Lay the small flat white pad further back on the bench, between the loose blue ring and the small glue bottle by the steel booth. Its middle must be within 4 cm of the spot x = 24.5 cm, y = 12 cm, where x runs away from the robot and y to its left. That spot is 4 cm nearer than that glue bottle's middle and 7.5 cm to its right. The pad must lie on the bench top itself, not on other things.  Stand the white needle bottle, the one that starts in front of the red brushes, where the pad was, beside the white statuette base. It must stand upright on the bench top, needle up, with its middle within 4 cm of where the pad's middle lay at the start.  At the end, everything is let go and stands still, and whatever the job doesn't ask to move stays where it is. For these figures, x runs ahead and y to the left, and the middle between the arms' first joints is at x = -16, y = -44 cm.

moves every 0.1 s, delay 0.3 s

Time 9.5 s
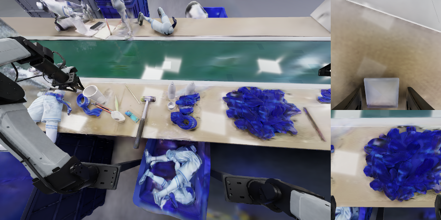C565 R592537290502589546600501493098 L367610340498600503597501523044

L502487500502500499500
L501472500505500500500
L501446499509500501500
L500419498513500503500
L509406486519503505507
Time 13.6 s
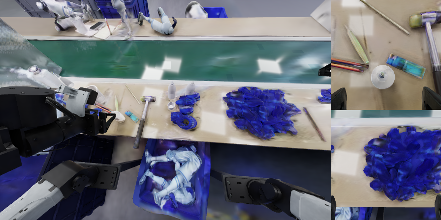C565 R592537290502589546600501493098 L439581289515576563597499477074

L501524506
L501522503498502501500
L501517502498502500500
L501514501498502500495
L501512502498502500495
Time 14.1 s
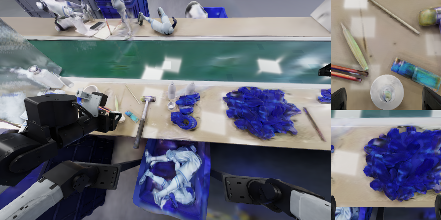C565 R592537290502589546600501493098 L439592294514576564598501478074

L502512501498503500494
L502512501498502500494
L502512501
L501511500
L501508499498502500494
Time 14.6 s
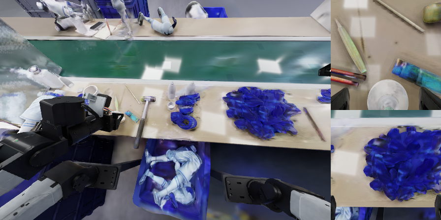C565 R592537290502589546600501493098 L439596295514576564598501478067

L501505499498502500495
L501502499499502500494
L501502499499502500494
L501502499499502500494
L501501499499502500494
